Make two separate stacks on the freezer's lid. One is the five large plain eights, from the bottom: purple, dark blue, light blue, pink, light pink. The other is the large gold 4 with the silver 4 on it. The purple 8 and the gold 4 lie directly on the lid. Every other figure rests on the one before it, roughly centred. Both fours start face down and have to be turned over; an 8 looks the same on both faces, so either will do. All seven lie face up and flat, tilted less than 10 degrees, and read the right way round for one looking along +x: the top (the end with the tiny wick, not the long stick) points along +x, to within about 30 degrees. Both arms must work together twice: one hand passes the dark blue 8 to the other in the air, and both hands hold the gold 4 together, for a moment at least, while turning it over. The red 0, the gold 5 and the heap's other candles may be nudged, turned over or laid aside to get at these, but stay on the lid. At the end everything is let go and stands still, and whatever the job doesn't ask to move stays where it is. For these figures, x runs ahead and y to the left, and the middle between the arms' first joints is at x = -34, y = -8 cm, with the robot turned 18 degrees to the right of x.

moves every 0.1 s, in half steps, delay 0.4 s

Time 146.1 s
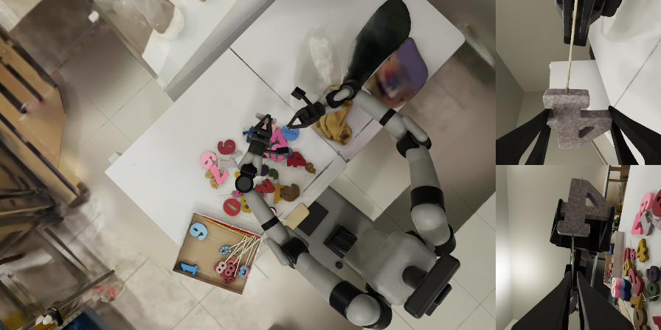C587 R537796298417481448481598495015e637773280 L519797308534512593495599489061e539780192

R522504513 L499504496496500503490
R534508519 L497506492494500503490
R539514526 L491512481486498502490
R539514526 L487520472478496504490
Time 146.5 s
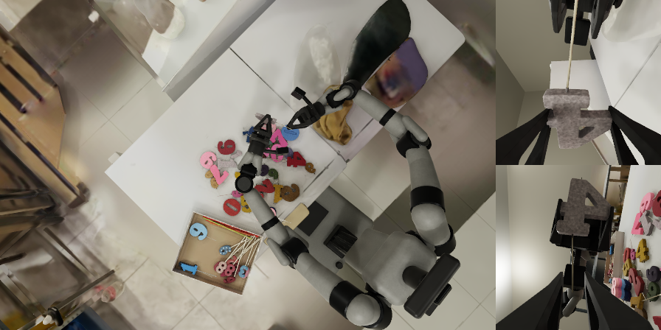C587 R537795298417481448480598495024e637773280 L519797308534512593496599489061e539781191

R530512519 L479526461471494507490
R523510514 L474534452467494508490
R513506508 L475534447465494508490
R507504505 L475534449463494508490
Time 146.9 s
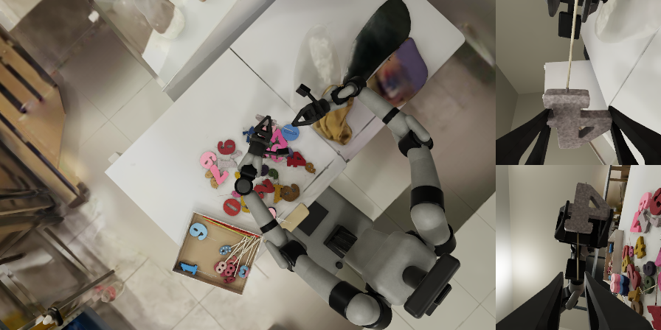C587 R542796302417480448480598496024e638773281 L519798306534519592493598482061e537782188

R505504503 L477530449463494510490
R505504503e496488501 L475526449465494510490e486492464
R505504503e496486501 L476520451465494510490e487490470
R503502506 L478524453465494508490
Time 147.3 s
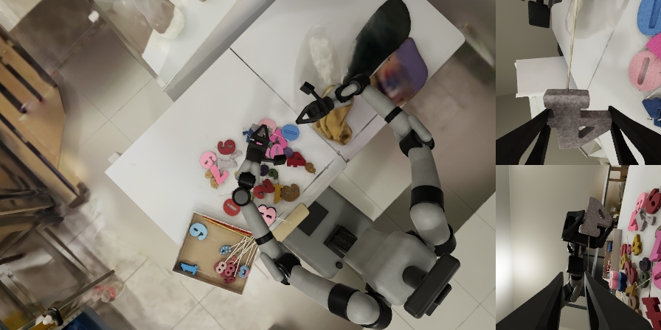C587 R545797303417481448480598496024e639772281 L515805297529542586489591459061e533783177

R501494506 L477528449465494508490
L480524451465496510490
L480522453465496510490
L480520453463494508490
